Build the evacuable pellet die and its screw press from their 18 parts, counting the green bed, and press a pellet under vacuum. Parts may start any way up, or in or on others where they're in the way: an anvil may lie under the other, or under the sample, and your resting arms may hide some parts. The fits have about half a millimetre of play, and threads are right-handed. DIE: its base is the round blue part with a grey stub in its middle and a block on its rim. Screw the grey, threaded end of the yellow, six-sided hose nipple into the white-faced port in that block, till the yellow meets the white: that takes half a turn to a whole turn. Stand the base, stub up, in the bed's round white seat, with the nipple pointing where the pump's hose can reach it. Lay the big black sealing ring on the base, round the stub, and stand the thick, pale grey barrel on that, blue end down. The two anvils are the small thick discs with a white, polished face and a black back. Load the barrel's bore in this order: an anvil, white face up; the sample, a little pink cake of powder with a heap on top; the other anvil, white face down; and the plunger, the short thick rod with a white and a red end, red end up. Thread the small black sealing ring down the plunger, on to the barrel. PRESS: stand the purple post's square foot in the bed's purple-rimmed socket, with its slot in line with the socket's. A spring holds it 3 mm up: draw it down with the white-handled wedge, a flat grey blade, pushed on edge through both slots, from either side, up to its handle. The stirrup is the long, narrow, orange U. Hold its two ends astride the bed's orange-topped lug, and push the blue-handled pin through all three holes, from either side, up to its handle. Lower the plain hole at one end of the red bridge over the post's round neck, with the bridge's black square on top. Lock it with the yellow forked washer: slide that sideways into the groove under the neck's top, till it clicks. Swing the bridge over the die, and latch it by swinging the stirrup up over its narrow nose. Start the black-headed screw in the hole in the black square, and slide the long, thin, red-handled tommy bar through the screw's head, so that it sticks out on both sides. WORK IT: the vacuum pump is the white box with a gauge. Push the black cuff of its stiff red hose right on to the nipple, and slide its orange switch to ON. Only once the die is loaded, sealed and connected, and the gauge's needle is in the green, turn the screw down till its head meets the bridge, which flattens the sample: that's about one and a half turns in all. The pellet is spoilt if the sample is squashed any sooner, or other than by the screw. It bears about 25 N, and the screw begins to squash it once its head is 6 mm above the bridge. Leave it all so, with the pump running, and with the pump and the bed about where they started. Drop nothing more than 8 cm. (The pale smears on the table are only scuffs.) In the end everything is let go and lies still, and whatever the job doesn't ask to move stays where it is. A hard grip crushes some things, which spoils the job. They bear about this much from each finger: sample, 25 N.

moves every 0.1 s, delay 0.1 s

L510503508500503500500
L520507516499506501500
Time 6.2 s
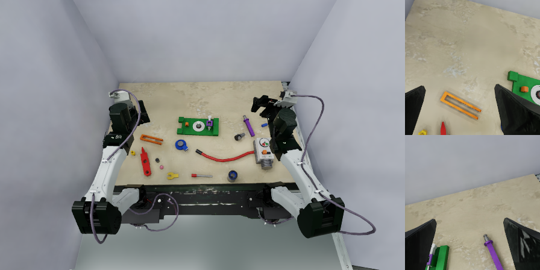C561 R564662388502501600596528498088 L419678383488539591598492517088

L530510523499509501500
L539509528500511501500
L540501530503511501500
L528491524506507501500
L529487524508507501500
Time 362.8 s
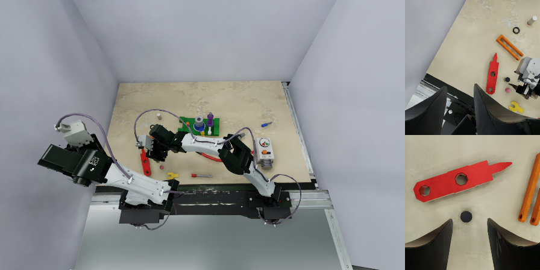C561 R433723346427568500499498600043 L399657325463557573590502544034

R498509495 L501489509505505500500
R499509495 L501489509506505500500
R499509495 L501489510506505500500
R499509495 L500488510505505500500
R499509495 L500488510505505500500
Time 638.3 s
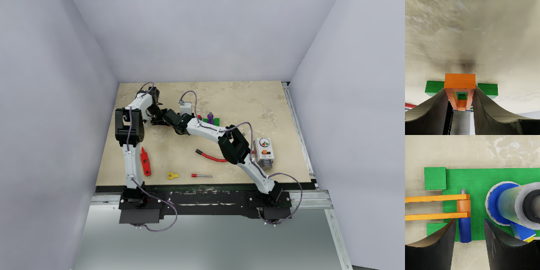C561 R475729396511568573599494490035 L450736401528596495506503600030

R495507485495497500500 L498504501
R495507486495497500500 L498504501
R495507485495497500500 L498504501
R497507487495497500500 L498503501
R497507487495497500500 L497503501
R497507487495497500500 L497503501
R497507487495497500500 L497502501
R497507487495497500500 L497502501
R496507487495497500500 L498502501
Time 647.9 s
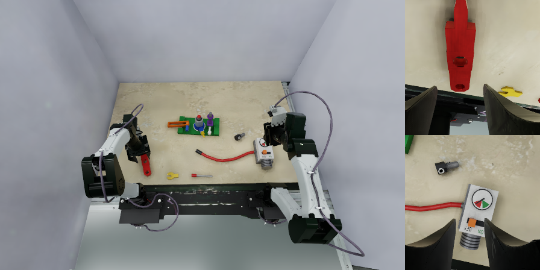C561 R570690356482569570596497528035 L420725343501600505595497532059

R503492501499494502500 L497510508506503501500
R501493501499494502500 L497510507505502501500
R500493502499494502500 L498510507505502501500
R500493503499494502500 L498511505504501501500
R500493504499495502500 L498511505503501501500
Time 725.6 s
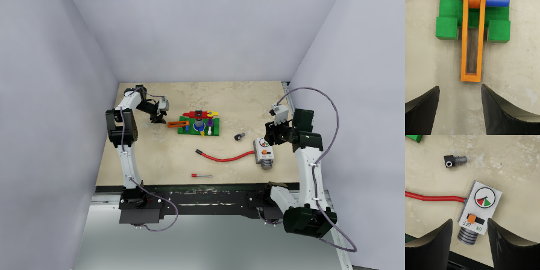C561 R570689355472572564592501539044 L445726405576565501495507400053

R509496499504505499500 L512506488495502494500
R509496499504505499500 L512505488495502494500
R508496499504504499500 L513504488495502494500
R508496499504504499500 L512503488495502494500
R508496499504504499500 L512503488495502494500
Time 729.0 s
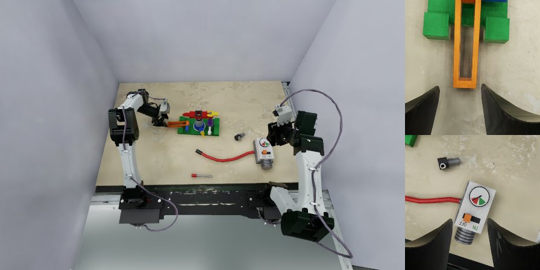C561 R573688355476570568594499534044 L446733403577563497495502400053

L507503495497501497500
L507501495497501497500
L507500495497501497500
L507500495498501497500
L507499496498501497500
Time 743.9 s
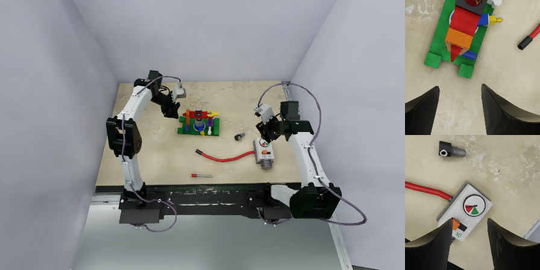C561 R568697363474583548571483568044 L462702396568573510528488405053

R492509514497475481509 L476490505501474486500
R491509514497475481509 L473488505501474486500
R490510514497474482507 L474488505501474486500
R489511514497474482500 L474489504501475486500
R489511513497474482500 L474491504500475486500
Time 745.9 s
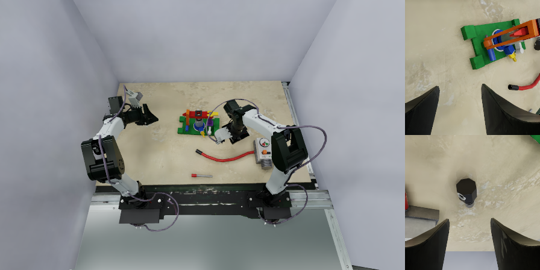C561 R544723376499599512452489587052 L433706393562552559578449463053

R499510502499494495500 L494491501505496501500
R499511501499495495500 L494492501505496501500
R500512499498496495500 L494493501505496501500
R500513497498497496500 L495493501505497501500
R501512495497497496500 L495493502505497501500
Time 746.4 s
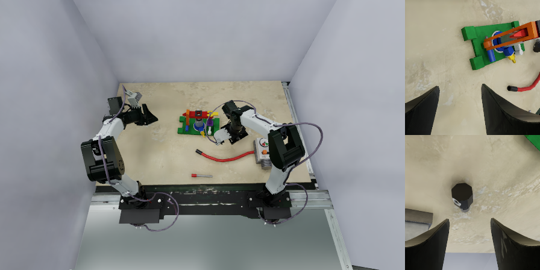C561 R543725378500599513450488586052 L433706393562551559578449464053

R501512494497497496500 L495493502505497501500
R502513493496497495500 L495493501505497502500
R502513492496497495500 L495493501505497502500
R503513492496497495500 L495494501504498502500
R503511492496497495500 L495494501504498502500
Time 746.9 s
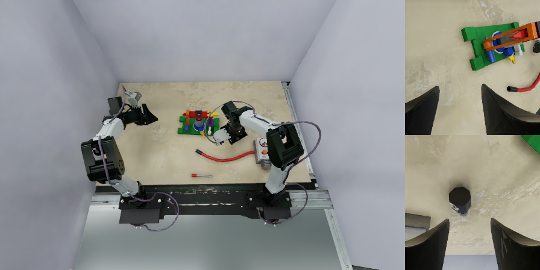C561 R543727379500599513449489586052 L433706393562551560578449464053

R503509492497497496500 L495494501505498502500
R502508492497497496500 L495493501504497502500
R503507492497497496500 L495493501504497502500
R502506493497497496500 L495494501504497502500
R502505493497497496500 L495494501505498502500
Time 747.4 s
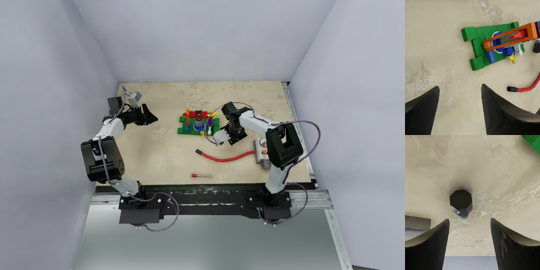C561 R543728379500599513449488585052 L433706393562551560578449464053

R502505492497497496500 L495494501504498502500
R503505492496497496500 L495494501504498502500
R503505492496497496500 L495493501504497502500
R503505492496497496500 L495493501504497502500
R502505492497497496500 L495494501504497502500
R503505492497498496500 L495494501505498502500
R502505493497498496500 L495494501504498502500
R502505493497498496500 L495494501504498502500
R502505493497498496500 L495493501504497502500
R502505493497498496500 L495493501504497502500
R503505493497498496500 L495494501504497502500
R503504494497498497500 L495494501504498502500
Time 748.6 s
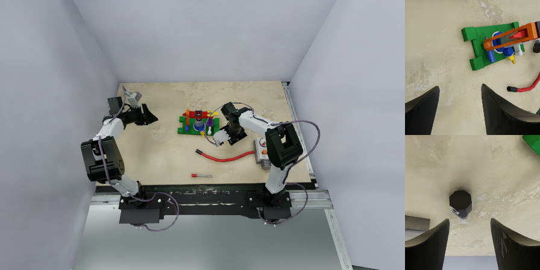C561 R542729378501599513448489585052 L433706393562551560578449464053

R503503495497499498500 L495494501504498502500
R503502495 L495494501504498502500
R503502495 L495494501504497502500
R503501496 L495494501504497502500
R503501496 L495494501504498501500
R503507496497500498500 L495495501504498502500
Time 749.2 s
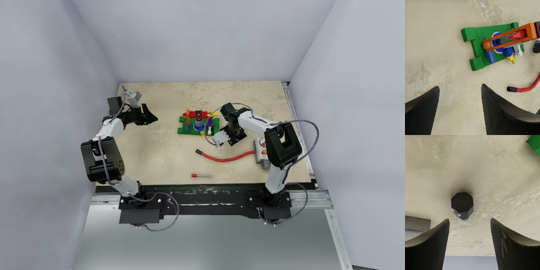C561 R542729378502599512447491584052 L432705393562551560578449463053

R503513496496500497500 L495496501504498501500
R504513496496500497500 L496496501503498501500
R503513496496500497500 L497496501503498501500
R503510498497500498500 L497496501503498501500
R502507498 L497496501503498501500
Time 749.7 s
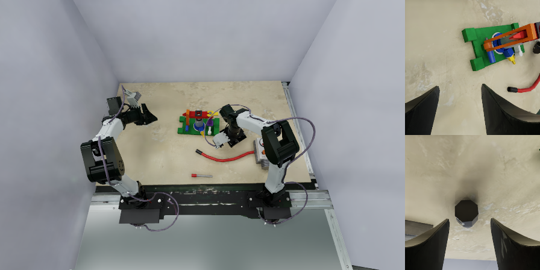C561 R543733377504600508447496585052 L432705393561551560578449464053

R502508499 L497496501503498501500
R502507499498500499500 L497496501503498501500
R502508499 L497496501504498501500
R502508499 L497497501503498501500
R502506499498500499500 L497497501503499501500
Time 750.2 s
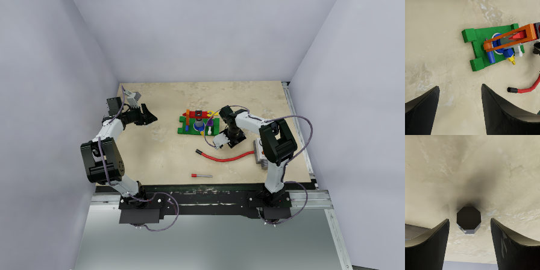C561 R543736376505600506447498585052 L432705393561550562578450463053

R502505500 L497498502
R502504500 L497499501
R502503500 L498499501
hold
hold
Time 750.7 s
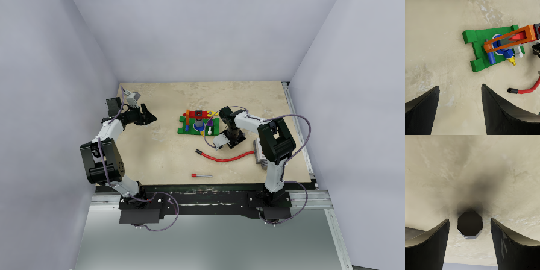C561 R543737376506600504446499584052 L432704393561550562578450463053

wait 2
R501500500500500500464
R501500500500500500464
R501500500500500500474
R501500500500500500487
R501500500500500500487
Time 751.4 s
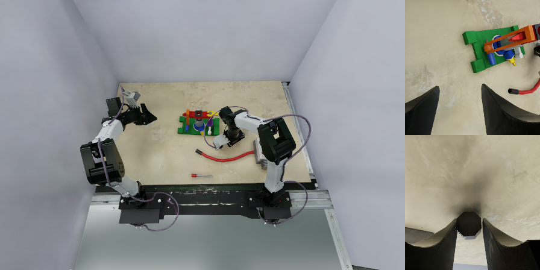C561 R543737376506600505446499584030 L431704393560549563579451463053

R501500500500500500487
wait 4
R500488500502501501490
R500475500505502502490
R498455503507503503490
R496436505509505505490
R493419508510507506490
R489410511510508506490
R490408505509509506490
R493411496506509505490
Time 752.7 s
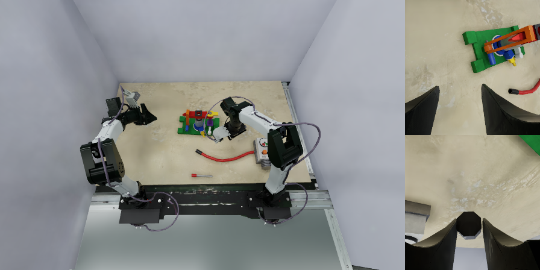C561 R541714381500599515451487586030 L431704393560549563579451463053

R499414483504509505490
R502413476504509505490
R502417474506512509490
R499420474508515512490
R493438482510518516490
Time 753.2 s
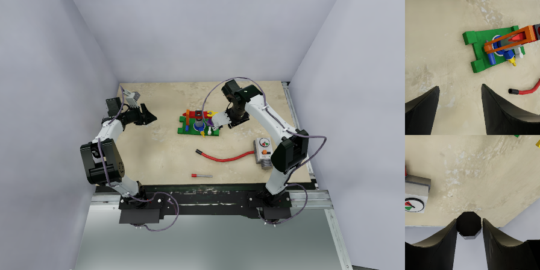C561 R540687378496597522460478589030 L431704393560549563579451463053

R487453490511520518490
R479471500511521520490
R473480509513521522490
R468483517515521525490
R466486520516520526490
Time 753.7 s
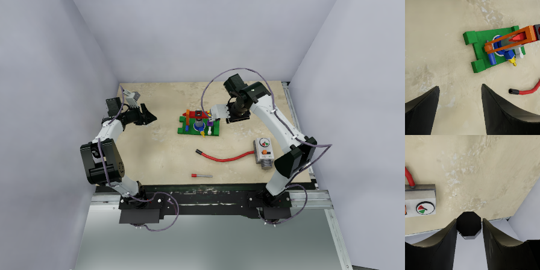C561 R536680377488594533485466593030 L431704393560549563579451463053

R465485520516520528490
R462482521516519530490
R461479521516518531490
R460475522516517533490
R460473521516516534490
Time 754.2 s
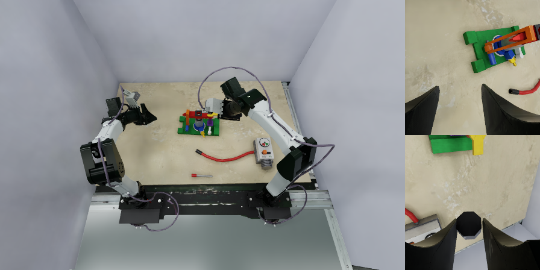C561 R527684382476586546514456589030 L431704393560549563579451463053

R459471520515516535490
R459468518515515535490
R459464517514514536490
R459462516514513537490
R460459515514512538490
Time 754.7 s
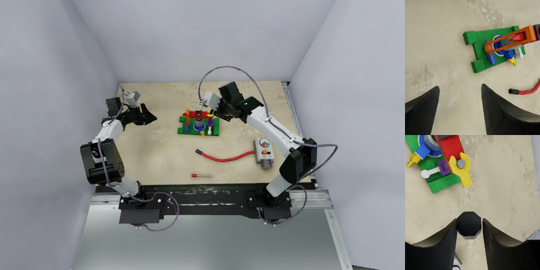C561 R517685387464573557542458580030 L431704393560549563579451463053

R460456513513511539490
R460453511513510539490
R460451511513508540490
R459450511512507541490
R454453517512506541490
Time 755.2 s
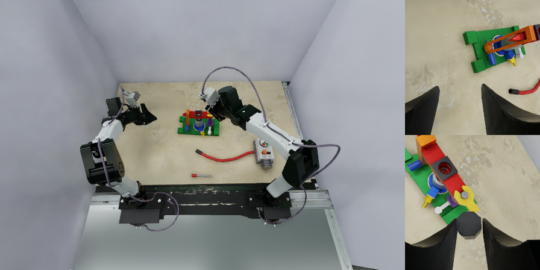C561 R508685389452557567564470571030 L431704393560549563579451463053

R449455524511505541490
R456456521511503534490
R456469523509501530490
R459480521507501527490
R464481517507500523490
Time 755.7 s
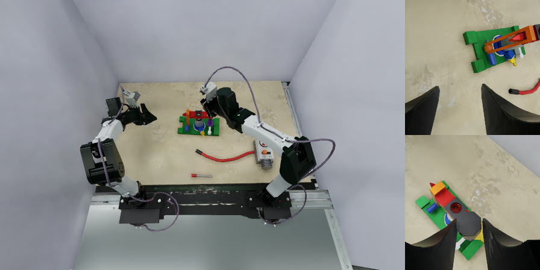C561 R497682396443539573575488565030 L431704393560549563579451463053

R470485513506499519490
R476484509506499516490
R480479507507499514490
R483482505507498512490
R485484503506498510490
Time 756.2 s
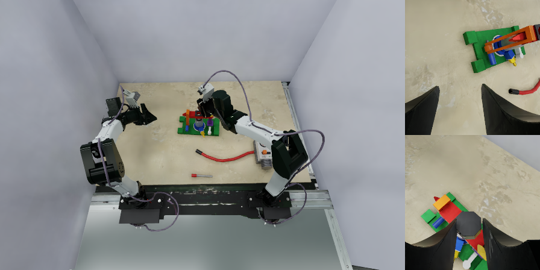C561 R492687399441535573577494564030 L431704393560549563579451463053

R486484502506498510490
R486483503505498509490
R486483503505498509490
R486481503506498509490
R487483503505498508490
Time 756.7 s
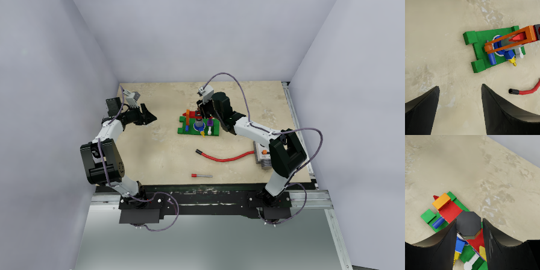C561 R492690399441535573577495564030 L431704393560549563579451463053

R488485502505498508490
R488486502504498507490
R488487501504498507490
R488487501504498507490
R489487501504498507490
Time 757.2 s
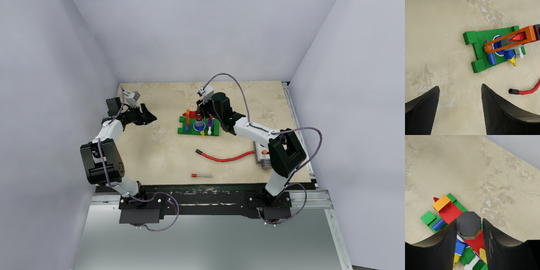C561 R491690400441533573576495564030 L431704393560549563579451463053

R489487501503498507490
R489487501503498506490
R489487501503498506490
R489487501503498506490
R489487501503498506490
R489487501503498506490
R489487501503498506490
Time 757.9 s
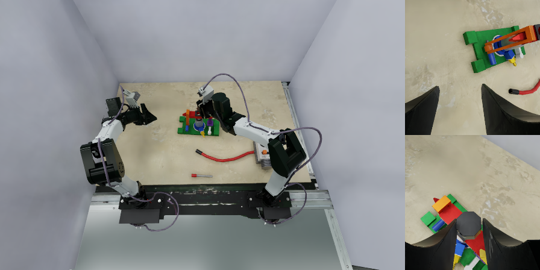C561 R491690400440533573576495564030 L431704393560549563579451463053

R490487500503499506490
R492487500503499505490
R494488500503499504490
R496487501503500504490
R497488502503500503490
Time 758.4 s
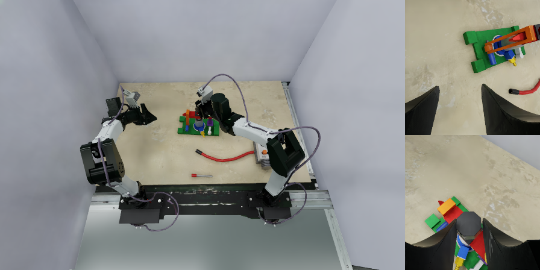C561 R489690399439531573576497565030 L431704393560549563579451463053

R498489502503500503490
R498489502503500503490
R498489502503500503490
R498489502503500503490
R498489502503500502490
R499489502503500502490
R499489502503500502490
R499489502503500502490
R499489502503500502490
R499489502503500502490
R499489502503500502490
R499490501503500502490
R499491501
R500492501
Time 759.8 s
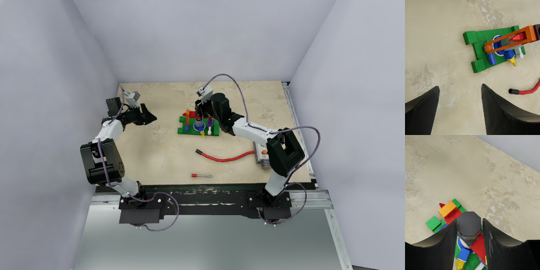C561 R488689400438529573576498565030 L431704393560549563579451463053

R500494500
R500495500
R500495500
R500497500
R499499500500500500490
R499501500
R499502500
R498504500
R498504500499500500490
R498505500
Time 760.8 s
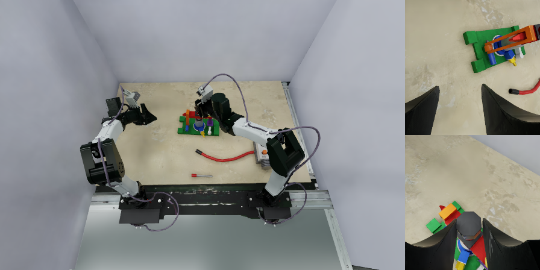C561 R488688400438528573576498565030 L431704393560549563579451463053

R499505500
R499503500
R499503499
R499502499
R499502499
R499502500
R499502499
R499502499
R499502499
R499502500
R499502499
R499502500
R499505500
R499508500498500499490
R499510500
R499511499
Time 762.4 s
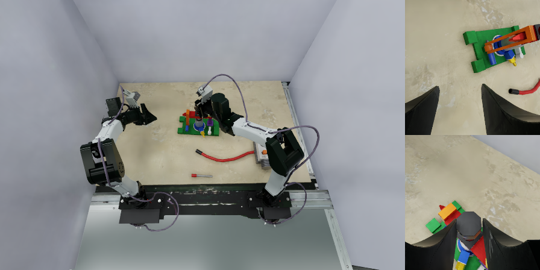C561 R488690400438529573576498565030 L431704393560549563579451463053

R499509499
R499508499498500499490
R500508499
R500507499
R500506499
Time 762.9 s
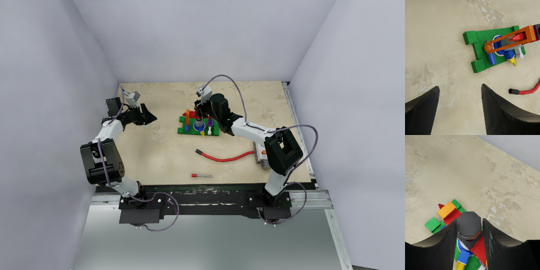C561 R488691401438530573576498565030 L431704393560549563579451463053

R500505498
R500505498
R500505499
R500505498
R500505498
R500505498
R500505498
R500505498
R500505499
R500505499
R501505499
R501504499
R501504499
R501504499
R501505499
R501506500
R501506500
R501507500
R501506500
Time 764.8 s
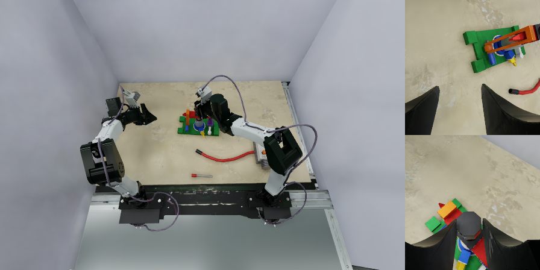C561 R487692400438530572576498565030 L431704393560549563579451463053

R501504500
R501504499
R501503499
R501503499
R501503500
R501503500
R501503500
R501503500
R501503500
R501503500
R501502500
R500502500
R500500500
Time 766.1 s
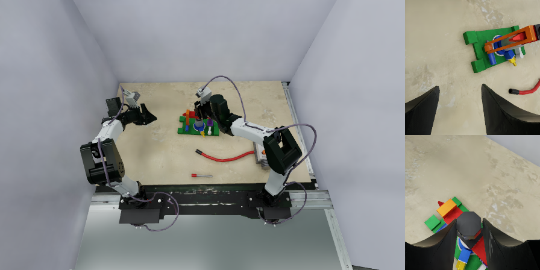C561 R487693400438531572576498566030 L431704393560549563579451463053

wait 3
R501503500
R501506500
R500506500
R500506501
R500505501
R500504501500500501490
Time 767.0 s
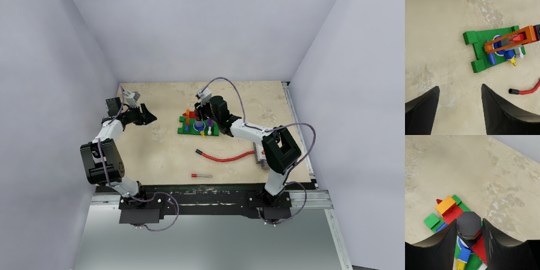C561 R488696400438532572576498566030 L431704393560549563579451463053

R500504501
R501505501
R501506501
R500506501
R500506501
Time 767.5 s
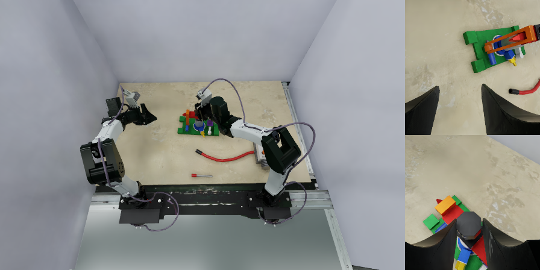C561 R488696400438530572576498565030 L431704393560549563579451463053

R500504501
R500504501
R500504501
R500505501
R500504501
R500504500
R500504500
R500504500
R500505500
R500504500
R500504500
R501503501499506500490
R501503501500511500490
R502502501500519500490
R503502501501524500490
R503503501501527500490
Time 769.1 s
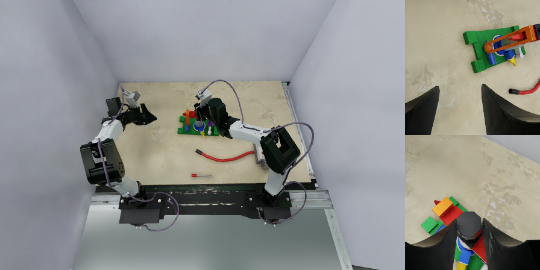C561 R488696401448530580583498556030 L431704393560549563579451463053

R504503501501528500490
R504503502500529500490
R505503502499529500490
R505503501498530500490
R505503500498529500490
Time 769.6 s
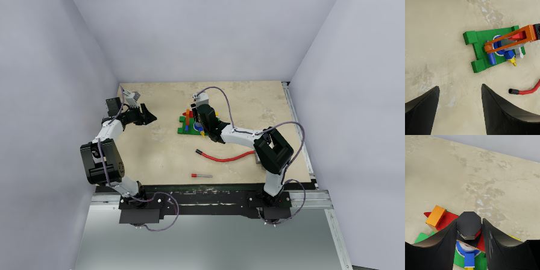C561 R489696401476526594597496526030 L431704393560549563579451463053

R505504499498529500490
R504504498498529500490
R504504497498527500490
R504504496499526500490
R504504496499522500490
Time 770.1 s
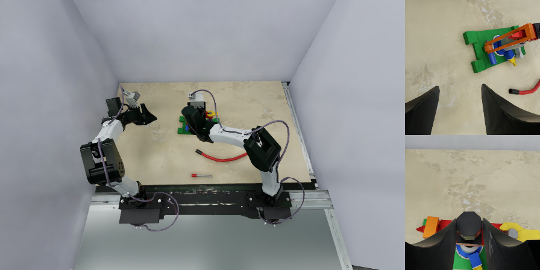C561 R490696402509525596600496492030 L431704393560549563579451463053

R504504496499518500490
R503504496498514500490
R502504496498512500490
R501504496498509500490
R501504496498507500490
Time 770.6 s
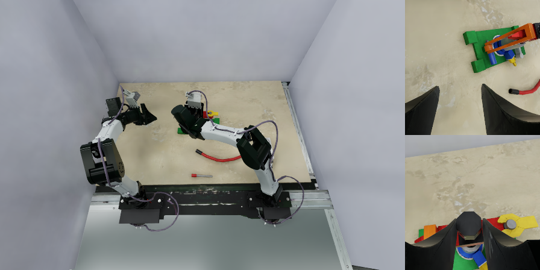C561 R490696402526525593596496474030 L431704393560549563579451463053

R501504496498505500490
R500504496498505499490
R500504496498504498490
R500504496498503498490
R500503496498502498490
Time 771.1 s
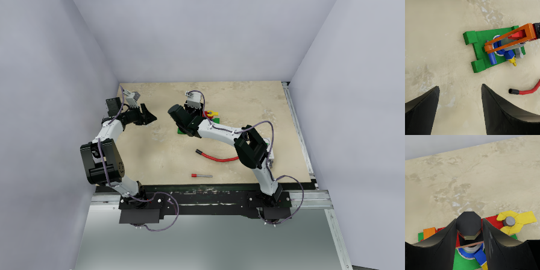C561 R491696402531525592595498469030 L431704393560549563579451463053

R499503496
R499504496498501498490
R499503496498500498490
R499503496498500497490
R499503496498500497490
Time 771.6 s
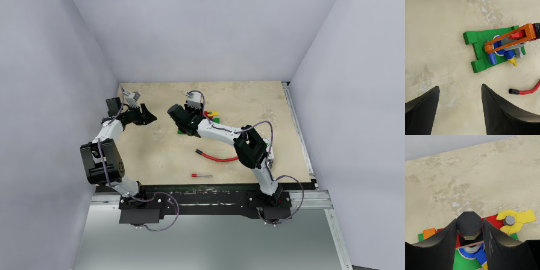C561 R491696402532525591595499468030 L431704393560549563579451463053

R499503496498500497490
R499503496498500497490
R499503496498500497490
R499503496498500497490
R499503496498500497490
R499503496
R500503497
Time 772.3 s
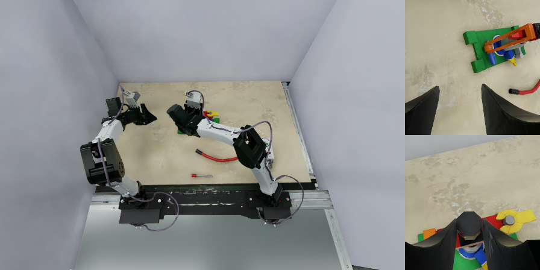C561 R491696402533525591594498467030 L431704393560549563579451463053

R500502498499499499526
R500501499500500500526
R500500499500500499522
R504498500
R506495501
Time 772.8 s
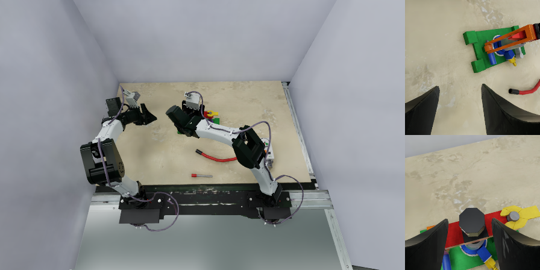C561 R489698401531526591595498468055 L431704393560549563579451463053

R506494502
R506494502
R506494501
R506494501
R506494501
R506494501
R506494502
R506494501
R506494501
R506494501
R503486492501500496500 L509503489502505501500
R499478483501499494500 L518505479505510502500
R499467478501498493500 L526507468507515503500
R501455477502498492500 L533503464511519503500
R506446482503499493500 L534498468513520502500
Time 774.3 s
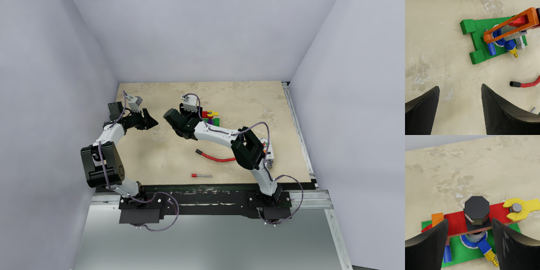C561 R485697396527527592596494473055 L435708385563550559577453457053

R517435494504502495500 L533498469513520501500
R524427503503503497500 L531499471513519501500
R529424508503503498500 L532501470513520501500
R528438506502503498500 L525499477511516501500
R534443506501503498500 L525499477511516500485
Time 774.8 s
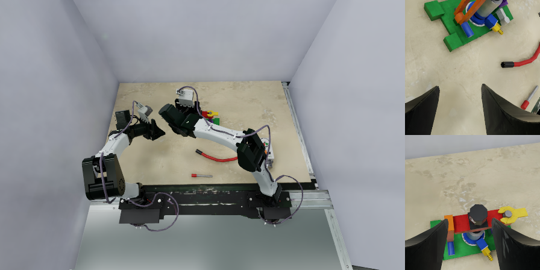C561 R485680396526525593597493475055 L446709373573546550568461438053

R535446505500502498500 L526500475511516500485
R535442505 L531502469511518501489
R530448503 L525500475509516500500
R535448502499499499500 L524499477509516500500
R540451500497498498500 L524501475509516500500
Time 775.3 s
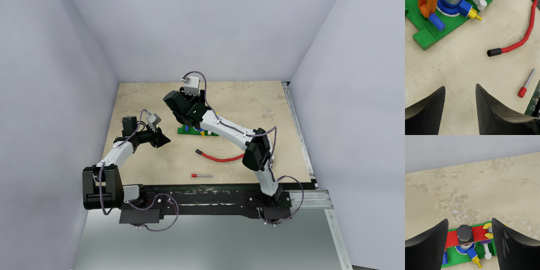C561 R491668398527525593596493474055 L453710365579543543558470424039

R546450501495497498500 L530506467509518500500
R540455501497498499500 L525503473508515500500
R544458500496498498500 L523501475508515500500
R546464498494496497500 L524501475509515500500
R551467499492495496500 L528504468509517500500
